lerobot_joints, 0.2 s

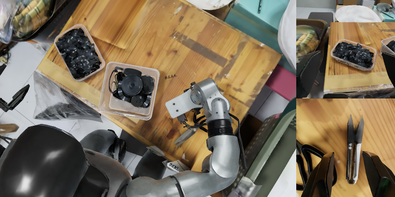R joints -57 -56 55 19 -11 -26 76, 246 -178 29, -17 15 -97, 73 68 -2, 35. L joints 11 18 79 -40 -24 49 -83, 154 284 196, 90 -35 -25, -36 -93 4, 82. Camera 186 -147 905, 4 11 -99, 31 -95 -9
{"right_j1.pos": -57.5, "right_j2.pos": -56.2, "right_j3.pos": 54.9, "right_j4.pos": 19.5, "right_j5.pos": -11.4, "right_j6.pos": -26.0, "right_j7.pos": 75.9, "right_grip.pos": 43, "left_j1.pos": 11.5, "left_j2.pos": 18.2, "left_j3.pos": 78.7, "left_j4.pos": -40.0, "left_j5.pos": -23.8, "left_j6.pos": 48.9, "left_j7.pos": -83.1, "left_grip.pos": 100}

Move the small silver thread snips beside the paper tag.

{"right_j1.pos": -58.2, "right_j2.pos": -55.9, "right_j3.pos": 54.5, "right_j4.pos": 21.5, "right_j5.pos": -10.4, "right_j6.pos": -27.3, "right_j7.pos": 76.4, "right_grip.pos": 44, "left_j1.pos": 11.5, "left_j2.pos": 18.2, "left_j3.pos": 78.7, "left_j4.pos": -40.0, "left_j5.pos": -23.8, "left_j6.pos": 48.9, "left_j7.pos": -83.1, "left_grip.pos": 100}
